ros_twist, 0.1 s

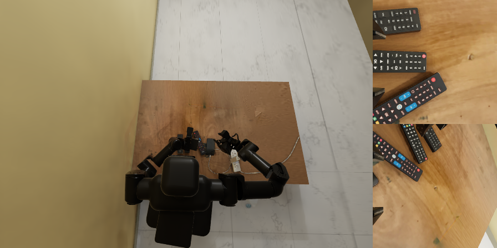R 368 -268 207, 45 55 -71, 77 -64 0, 57. L 352 -41 115, 34 -6 -94, -17 -99 0, 62. Camera 66 -30 1509, 30 1 -95, 2 -100 -1

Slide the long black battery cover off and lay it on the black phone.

right_twist: {linear: {x: 0.000, y: 0.000, z: 0.000}, angular: {x: 0.00, y: 0.00, z: 0.00}}
right_gripper: {position: 0.058}
left_twist: {linear: {x: 0.039, y: -0.006, z: -0.124}, angular: {x: 0.00, y: 0.00, z: 0.00}}
left_gripper: {position: 0.062}
